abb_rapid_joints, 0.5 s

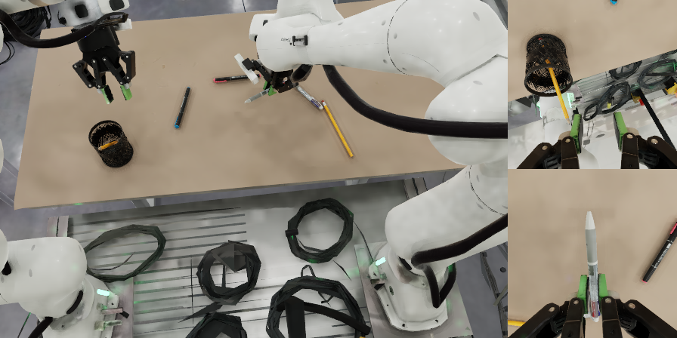R joints 6 -2 24 -133 17 136 -102, 445 -120 90, 0 21 -98, 86 50 10, 10. L joints 1 -1 -16 -112 -16 81 -3, 375 231 206, -55 -14 -82, -10 -97 23, 35. Camera -238 -21 1001, 45 -3 -89, -11 -99 -2
T_ROB_R: MoveAbsJ [5.5,-2.4,23.7,-132.9,17.2,135.7,-102.3], vmax, fine, tool0;
T_ROB_R: g_MoveTo 9.6;
T_ROB_L: MoveAbsJ [0.9,-1.4,-15.7,-112.3,-15.9,80.5,-3.3], vmax, fine, tool0;
T_ROB_L: g_MoveTo 35.4;

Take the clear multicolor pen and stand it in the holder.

T_ROB_R: MoveAbsJ [6.8,-10.5,23.3,-140.2,31.8,139.9,-93.5], vmax, fine, tool0;
T_ROB_R: g_MoveTo 0.3;
T_ROB_L: MoveAbsJ [-0.9,-0.4,-16.5,-112.9,-27.4,88.2,3.1], vmax, fine, tool0;
T_ROB_L: g_MoveTo 35.5;
